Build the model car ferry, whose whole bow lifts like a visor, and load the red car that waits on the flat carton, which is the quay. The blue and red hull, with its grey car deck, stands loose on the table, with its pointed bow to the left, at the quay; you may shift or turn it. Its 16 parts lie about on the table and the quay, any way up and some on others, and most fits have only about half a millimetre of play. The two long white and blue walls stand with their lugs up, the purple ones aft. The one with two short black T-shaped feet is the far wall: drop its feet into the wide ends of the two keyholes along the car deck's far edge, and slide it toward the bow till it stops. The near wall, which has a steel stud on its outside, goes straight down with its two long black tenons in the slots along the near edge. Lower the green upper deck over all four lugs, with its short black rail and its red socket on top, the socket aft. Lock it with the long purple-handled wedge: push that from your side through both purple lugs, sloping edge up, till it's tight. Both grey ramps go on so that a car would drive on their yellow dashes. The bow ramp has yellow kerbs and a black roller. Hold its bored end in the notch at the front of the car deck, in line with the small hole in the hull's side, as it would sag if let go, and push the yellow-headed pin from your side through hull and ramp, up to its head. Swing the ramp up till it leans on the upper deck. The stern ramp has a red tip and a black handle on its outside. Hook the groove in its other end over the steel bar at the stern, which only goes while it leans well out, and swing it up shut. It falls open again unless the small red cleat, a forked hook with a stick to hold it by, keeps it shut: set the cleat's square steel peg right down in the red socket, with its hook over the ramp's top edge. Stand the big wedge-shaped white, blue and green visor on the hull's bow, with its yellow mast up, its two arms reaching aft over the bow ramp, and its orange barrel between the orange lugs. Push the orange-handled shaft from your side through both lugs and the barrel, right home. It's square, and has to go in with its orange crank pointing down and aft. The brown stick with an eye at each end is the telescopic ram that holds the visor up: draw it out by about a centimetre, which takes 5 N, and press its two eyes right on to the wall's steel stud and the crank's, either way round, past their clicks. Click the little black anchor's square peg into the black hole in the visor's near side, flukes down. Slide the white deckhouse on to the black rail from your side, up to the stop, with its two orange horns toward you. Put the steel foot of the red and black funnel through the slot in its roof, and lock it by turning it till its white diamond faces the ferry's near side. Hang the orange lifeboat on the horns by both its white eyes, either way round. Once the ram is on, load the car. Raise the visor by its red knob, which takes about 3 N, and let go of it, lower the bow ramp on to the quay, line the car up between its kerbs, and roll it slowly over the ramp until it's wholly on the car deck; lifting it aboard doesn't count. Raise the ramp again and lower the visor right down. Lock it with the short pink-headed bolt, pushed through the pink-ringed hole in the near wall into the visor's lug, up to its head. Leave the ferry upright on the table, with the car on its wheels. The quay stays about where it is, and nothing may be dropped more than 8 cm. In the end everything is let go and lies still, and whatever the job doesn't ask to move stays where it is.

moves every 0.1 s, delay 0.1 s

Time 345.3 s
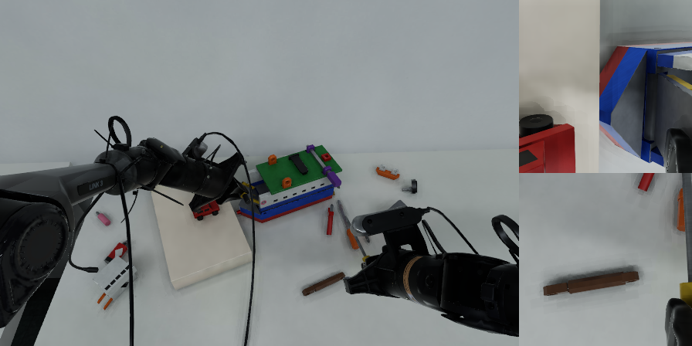C547 R539624313488584552597499524012 L485628358554576535571436529004

R460515513499495499490
R469511510500496500490
R469511510500495500490
R467513511499495499490
R461515513499494499490
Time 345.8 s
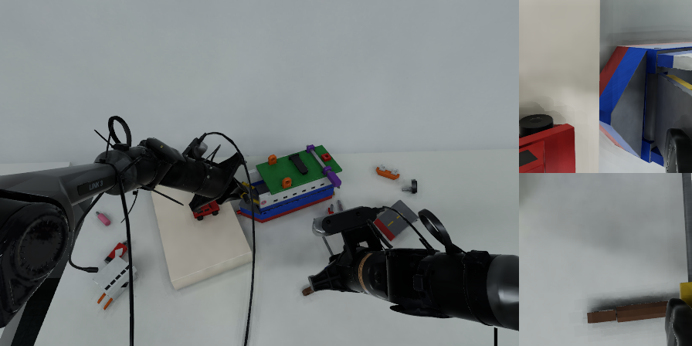C547 R526631317486586550596499529012 L485628358554576535571436529004

R469511509499495499490
R472510508499496499490
R474509507499496499490
R475509507500496499490
R479508505500496499490
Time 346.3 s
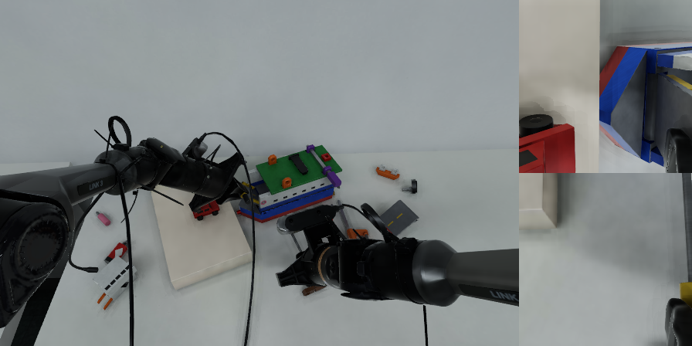C547 R515636321483587547594500533012 L485628358554576535571436529004

R482507504500497499490
R486504503
R490502505
R493500507
R494500508
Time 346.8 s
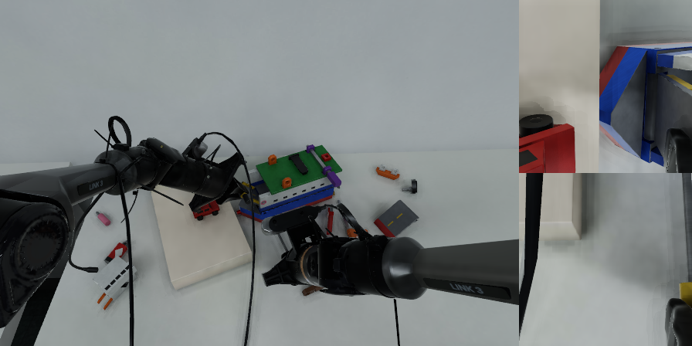C547 R510638323482587546593500535012 L485628358554576535571436529004

R495500509
R496500509
R497500509
R499500506
R500499504
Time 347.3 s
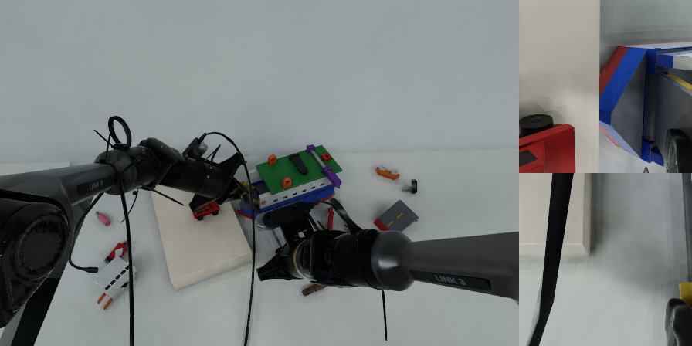C547 R508639325482587546593500537012 L485628358554576535571436529004

R501499502
R501499502
R501499502
R501499502
R501499502
hold
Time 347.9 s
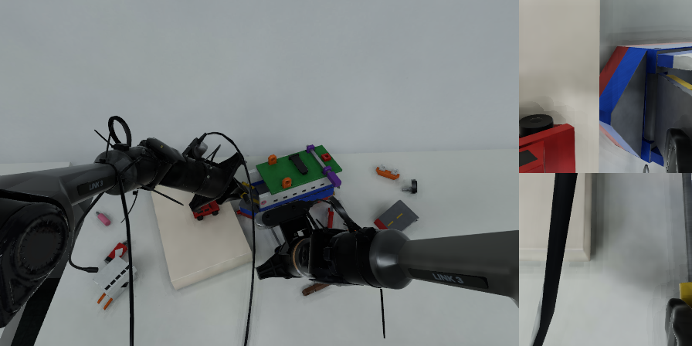C547 R507639326482587546593500537012 L485628358554576535571436529004

hold
hold
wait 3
R500500502
R500500503
R500500504500499500490
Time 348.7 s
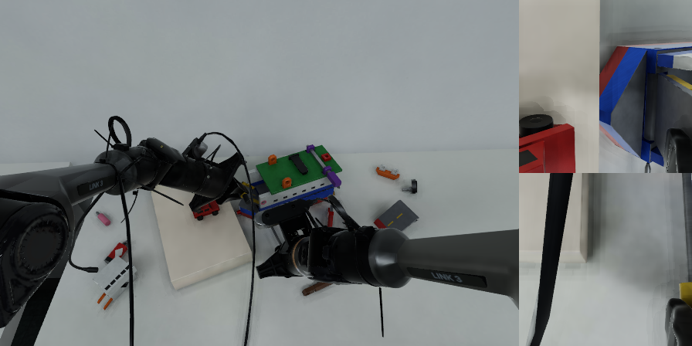C547 R508639326482587546593499537012 L485628358554576535571436529004

R500500503
hold
hold
hold
hold
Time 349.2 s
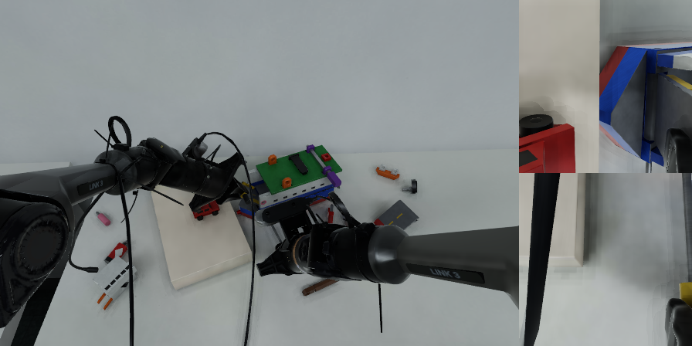C547 R508639327482587546593499537012 L485628358554576535571436529004

hold
hold
hold
R499500499
R498500499
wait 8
R500500499
R500500501
R500499504
R500499505
R499500505
R500500504
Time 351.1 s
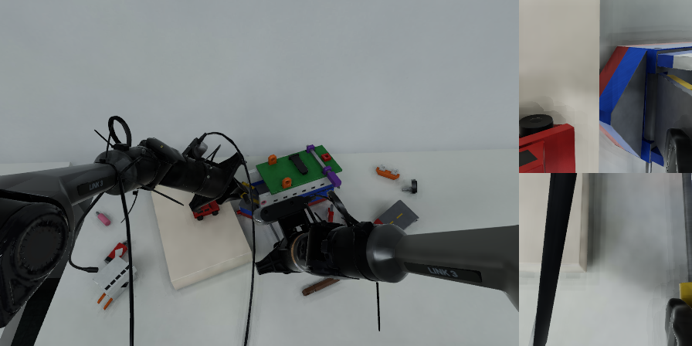C547 R507639328482587547593499537012 L485628358554576535571436529004

R501501504
R501500503
R501500502
R502501501
R502501500
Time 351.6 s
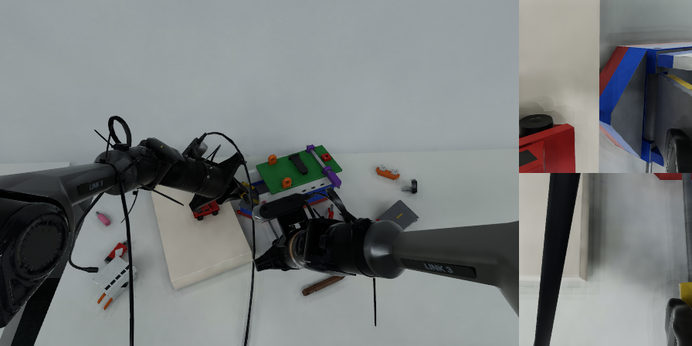C547 R506639329481587546593500537012 L485628358554576535571436529004

R502501500
R502501500
R502501500
R502501500
hold
L499500501
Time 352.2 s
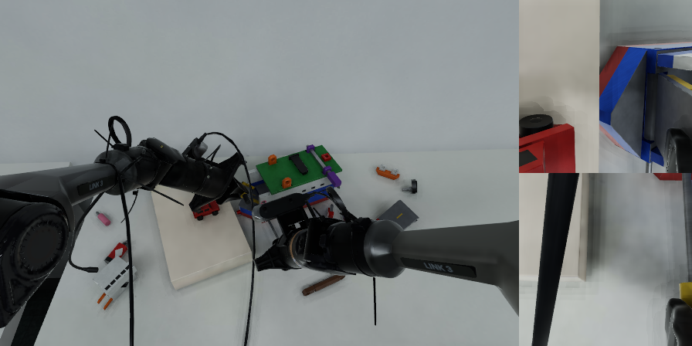C547 R507639329482587546593500538012 L485628358554576535571436529004

hold
R500501502
R499500505
R498500506
R498500507
R498500507
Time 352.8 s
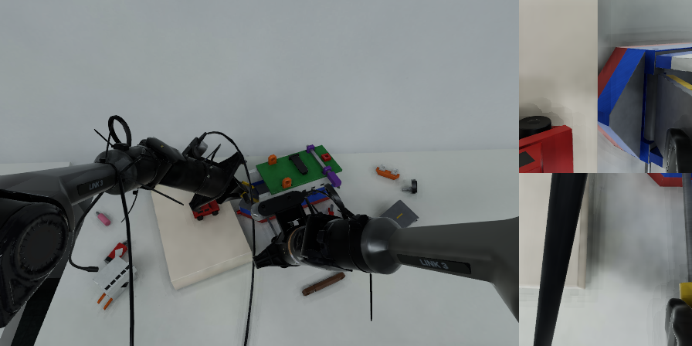C547 R506639331482587546593499538012 L486628358554576536571436529004

R498500507
R498500507
R498500507
R499501505
R499501503
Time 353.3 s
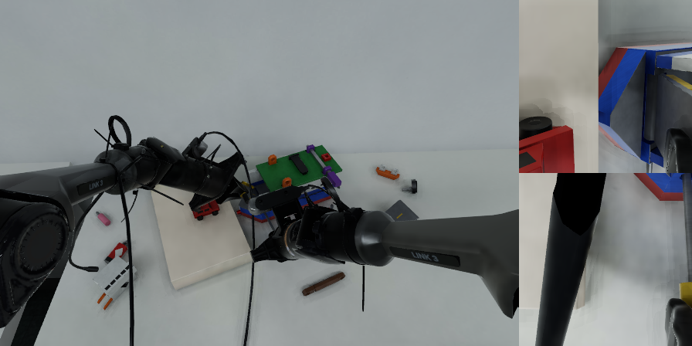C547 R505638333482587546593499537012 L485628358554576536571436529004

R499501503
hold
hold
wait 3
L500500500500499500514
L500500500500499500506
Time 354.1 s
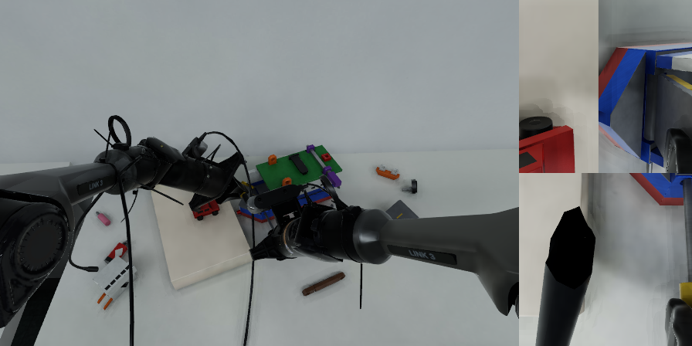C547 R505639334482587546593499537012 L485628358554576536571436529006

hold
hold
hold
hold
hold
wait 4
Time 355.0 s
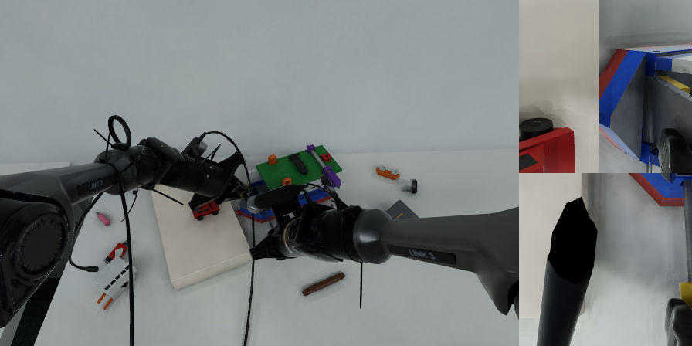C547 R505639334482587546593499537012 L485628359554576536571436529010

R499500502
R498500505
R498500506
R498500508
R497500509
R497500508
R497499507
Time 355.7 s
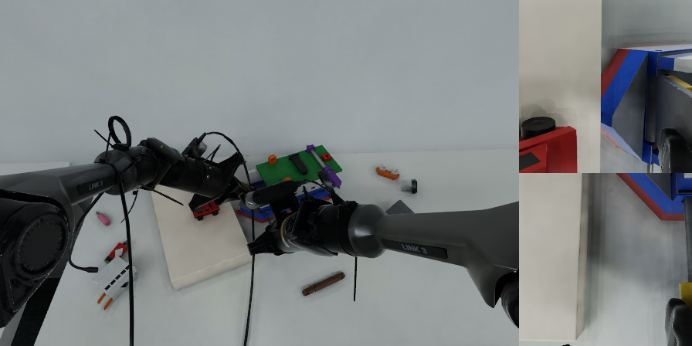C547 R504639337482587546593500537012 L485628358554576536571436529010

R498499507
R498499506
R499499504
hold
hold
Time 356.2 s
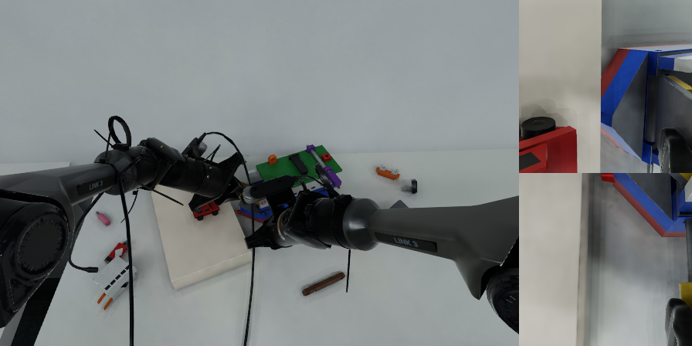C547 R502639339481587546593500537012 L485628358554576536571436529010

hold
hold
L504492501499500503505
L508484502497501507505
L512481504496501511500
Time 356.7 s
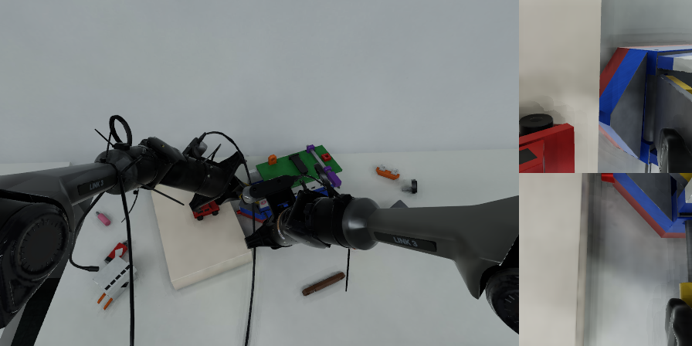C547 R503639340482587546593499538012 L486626359552578536572438531014

L513481504495501514500
L515488505494501517500
L516496506492500518500
L514502504491500518500
L511503503491499517500
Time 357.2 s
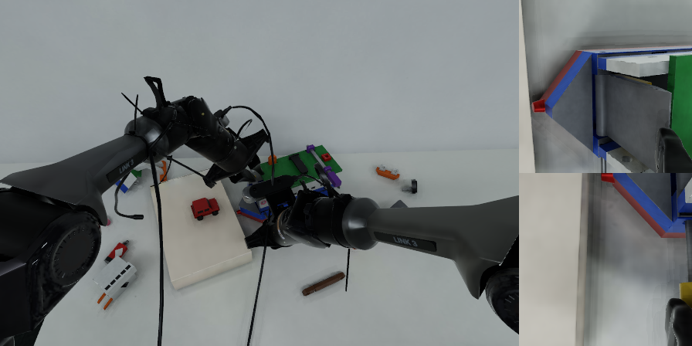C547 R503639340482587546593499538012 L494619362536589529583455534014

L501496500495499512500
L493488497497499508500
L490475497502500503500
L492462499506500500500
L484463491509502501500
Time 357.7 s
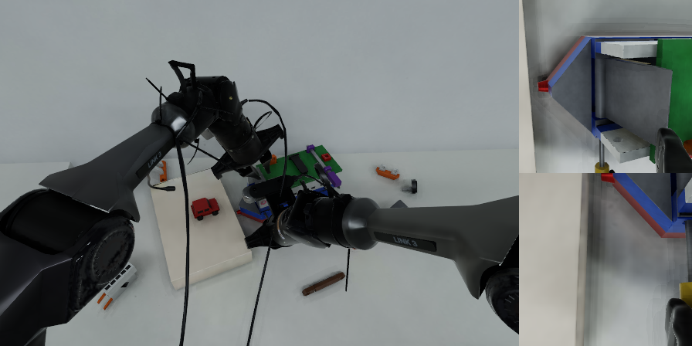C547 R503639340482587546593499538012 L495612361529592526586463535014

L475473481510503504500
L471485477509504506500
L469494477510505508500
L467498476509506509500
L465500475509507509500
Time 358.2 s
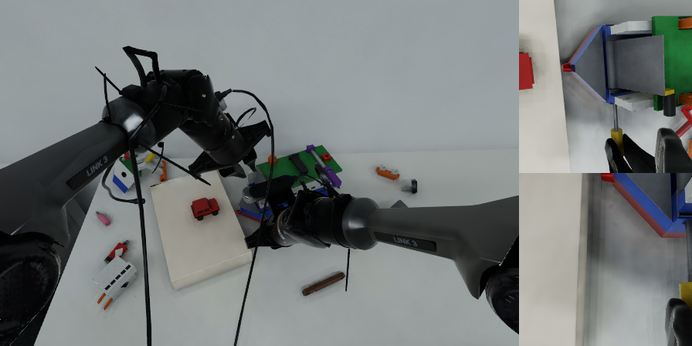C547 R503639340482587546593499538012 L487604349526590534590464526014

L465501475509507509500
L465501474509507509500
L466501474509506509500
L466500474509506509500
L465500474509507509500
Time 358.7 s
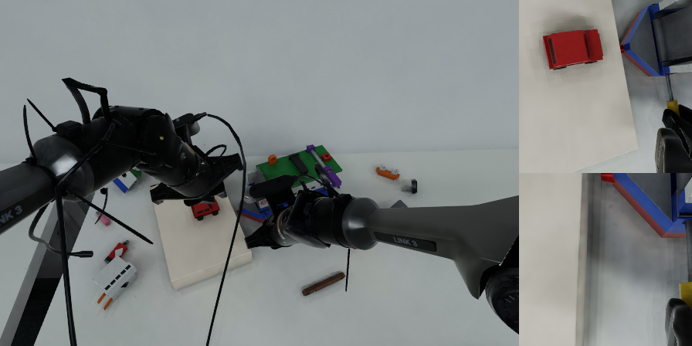C547 R503639340482587546593499538012 L475604337521589540594471516014

L465500474509507509500
L466500474509507510500
L466500473509507510500
L466500473508507510500
L466500473508507509500
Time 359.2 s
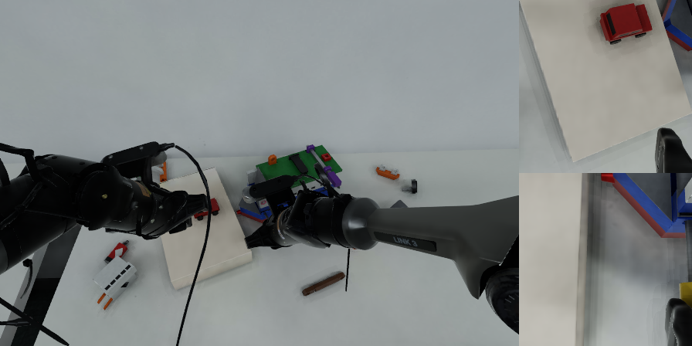C547 R503639340482587546593499538012 L463604323516587547598480506014

L467500472508507509500
L467500472508507509500
L469500473508506509500
L472500477507506509500
L476500481506505508500
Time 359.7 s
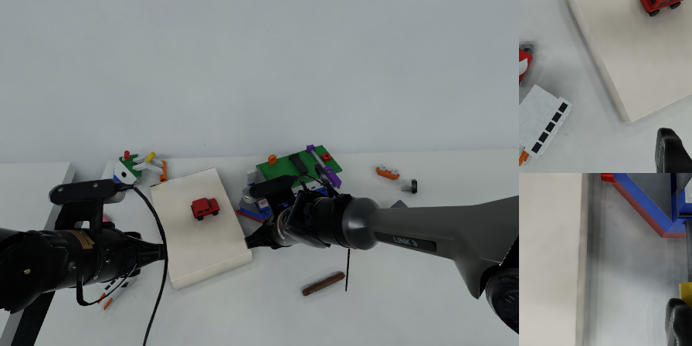C547 R503639340482587546593499538012 L449604309511583555599490495014

L479500485505505507500
L484500489504503505500
L488500491503503503500
L490500493502502503500
L491501494502502503500
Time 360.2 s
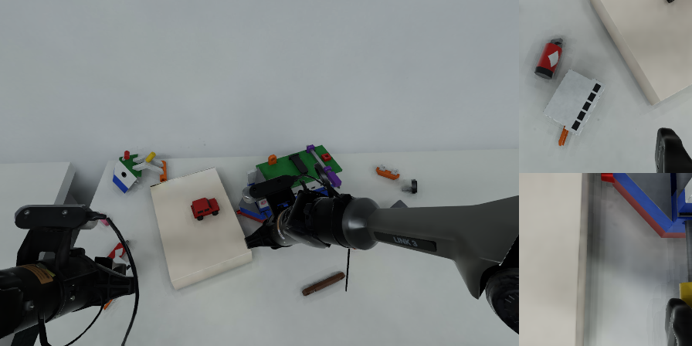C547 R503639340482587546593499538012 L443603304509580559599497489014

L492501494501501503500
L492502494501501502500
L492501494
L492502494500502502500
L494502495
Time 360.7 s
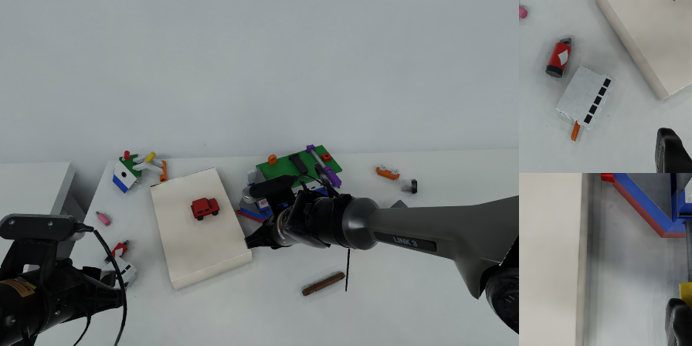C547 R503639340482587546593499538012 L441603301508579561599499488014

L497502497
L498502499
L498502500
L498502500
L498502499
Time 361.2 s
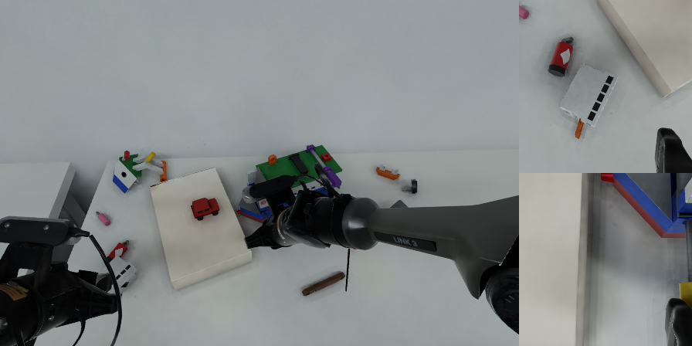C547 R503639340482587546593499538012 L440603301508579561599500487014

L499502499
hold
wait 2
R499500500
R499500499499500499490
R499500502
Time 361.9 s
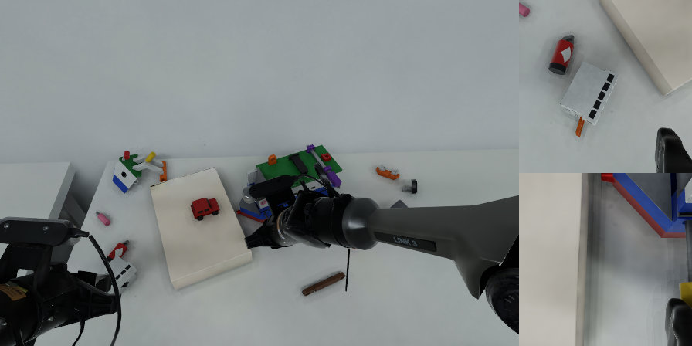C547 R503639340482587546593499537012 L440603300508579561599500487014

R498500506
R498500507
R497501509
R497501509
R497501509
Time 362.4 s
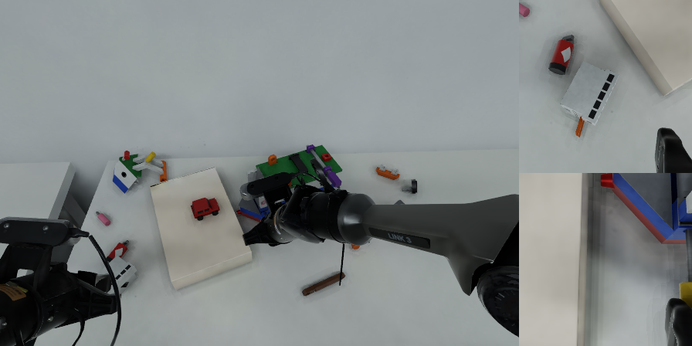C547 R502638341483588545593499537012 L440603300508579561599500487014

R497501509
R497501509
R498501508
R497500508
R497500509
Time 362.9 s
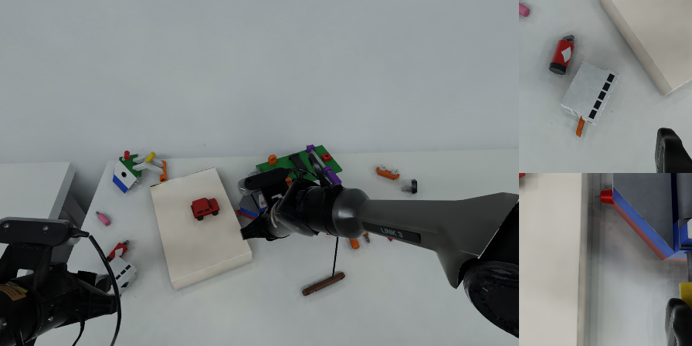C547 R501638344483588545593499537012 L440603300508579561599500487014

R497500509
R497500509
R500500500500500500490
R500500500
hold
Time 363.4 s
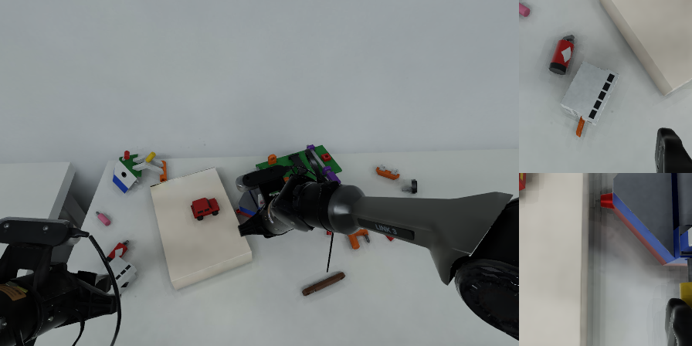C547 R500638345484588544593499536012 L440603300508579561599500487014

hold
R500500500501499501490
R499500499503499501490
R499500502
R499500505
R498499506
R497499508
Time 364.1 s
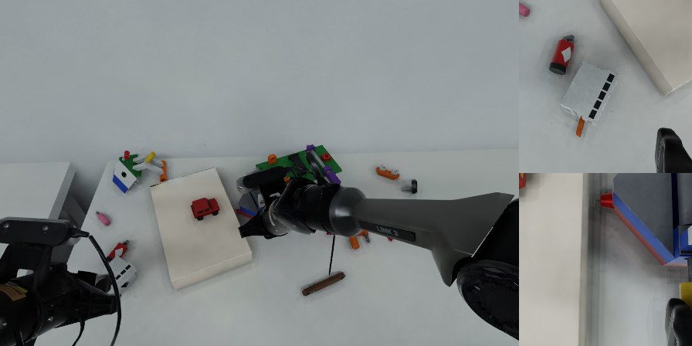C547 R500639345483588545593499537012 L440603300508579561599500487014

R497499509
R497499509
R497499509
R500500500500500500490
R500500500
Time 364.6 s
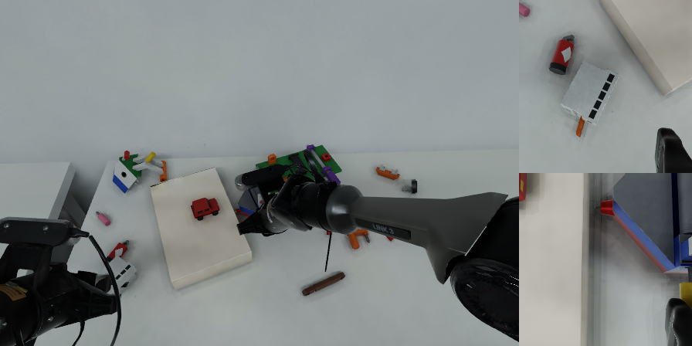C547 R499639346483588545593499536012 L440603300508579561599500487014

hold
hold
R500500500500500500516
R500500500500500500516
R500500501500500500512
hold
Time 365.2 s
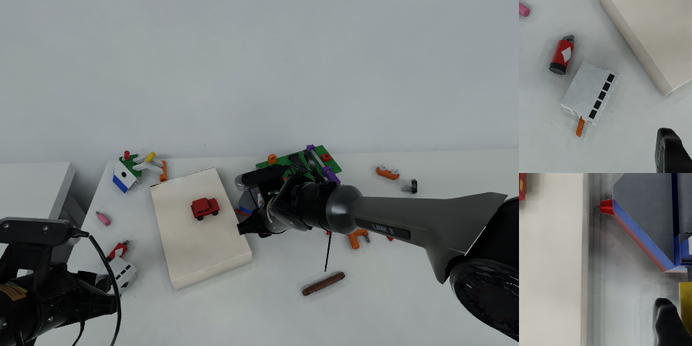C547 R499639346484588545593499536026 L440603300508579561599500487014

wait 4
R501491495
R502482489
R504473484502500501500
R505469482504500503500
R503476482506500504500
R502483484508500505500
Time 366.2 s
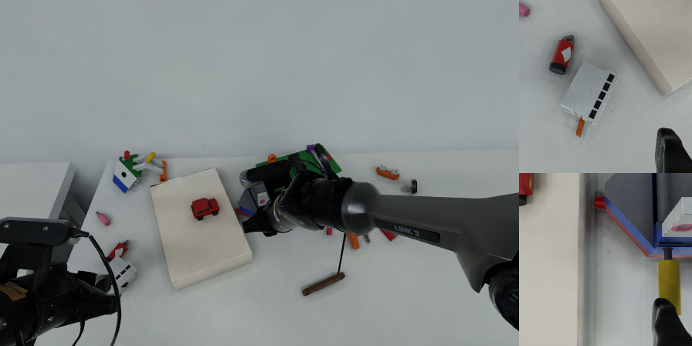C547 R502632342484587547594499535026 L440603300508579561599500487014

R499499488506500504500
R497510491503499503500
R496515493
R496515494
R496516494499499500500
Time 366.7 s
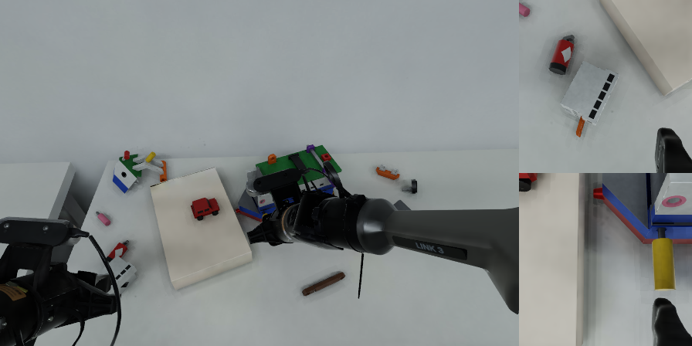C547 R504632339481583552594499534026 L440603300508579561599500487014

R496514494
R496512494
R496511494
R496512495
R497512495
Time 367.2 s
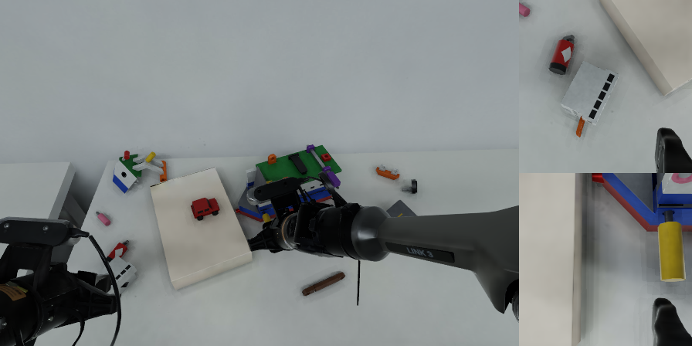C547 R504637338482584552594499534026 L440603300508579561599500487014

R497509495
R496506495
R496504496
R496503496
R496503495
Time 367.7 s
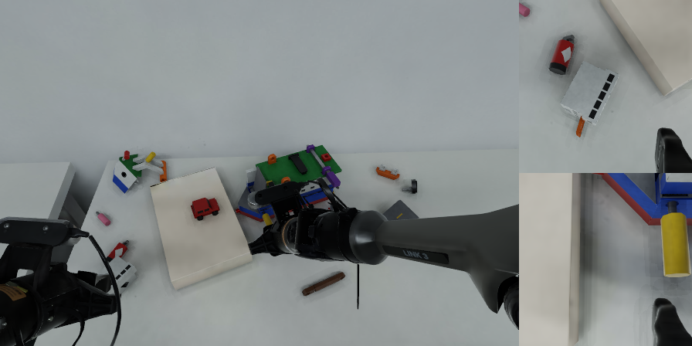C547 R504638338482584552594499534026 L440603300508579561599500487014

R496503496
R497503496
R498502498
hold
hold
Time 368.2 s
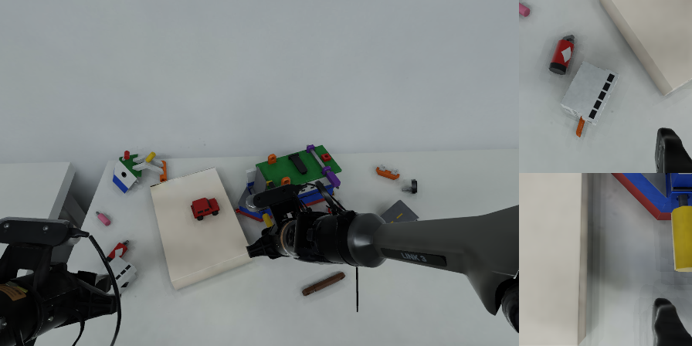C547 R503639337481584551594500535026 L440603300508579561599500487014

hold
hold
R500500500499500500474
R500500500500500500474
R500500500500500500488
hold
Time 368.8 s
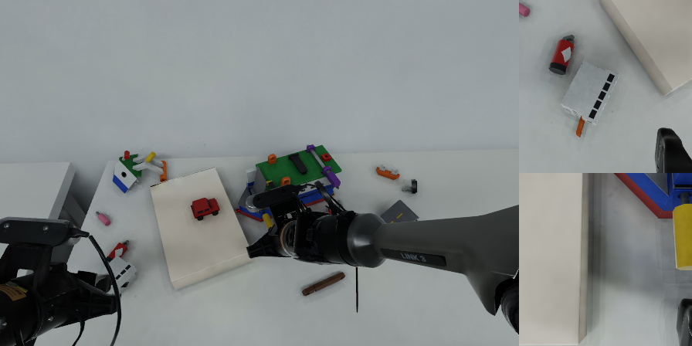C547 R503639336481584551594500535000 L440603300508579561599500487014

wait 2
R498499505
R497499509
R497498512
R499497510
R501498509
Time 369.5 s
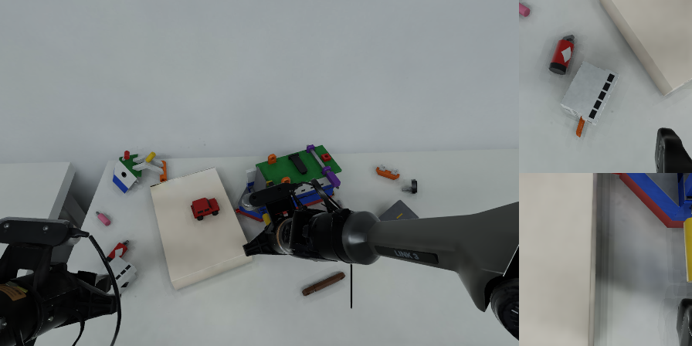C547 R501639338480584551593500537000 L440603300508579561599500487014

R502498508
R502499508
R503499508
R503499508
R503498508
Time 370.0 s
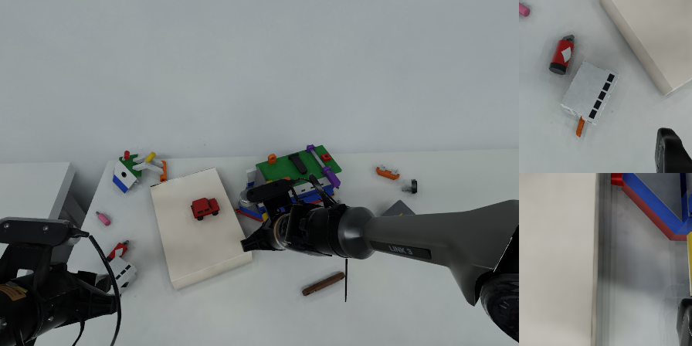C547 R500639340480584551593500537000 L440603300508579561599500487014

R503498508
R502498508
R503498507
R503498505
R503498505
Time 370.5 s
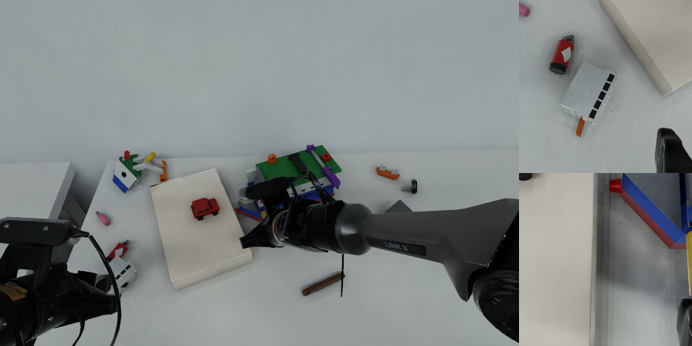C547 R500640341480584551593500537000 L440603300508579561599500487014

R503498505
R503498505
R503498505
R503497504
R503498504
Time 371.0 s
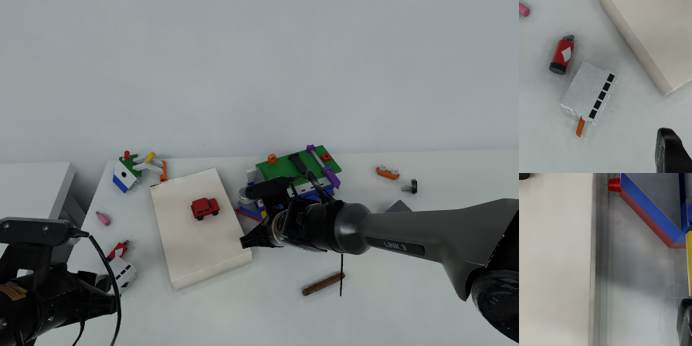C547 R500640341481584550593500536000 L440603300508579561599500487014

R503498504
R502498504
R501498503
R501498503
R500498502
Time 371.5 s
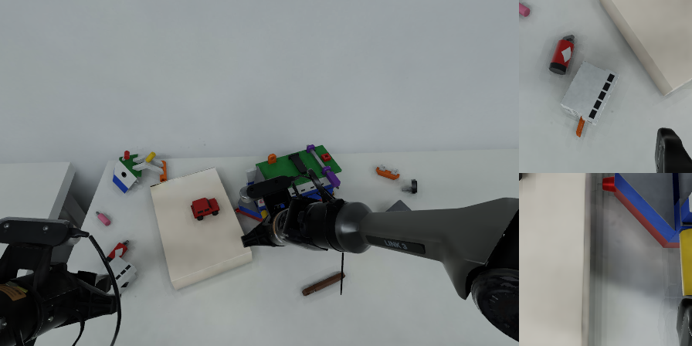C547 R501640342481584550593499536000 L440603300508579561599500487014

R499498501
R499498501
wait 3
R503499490 L514503506498506500540
R506499479 L528506510496512500540
R506499478 L527504511497512499537
R508499474 L531503515498512499518
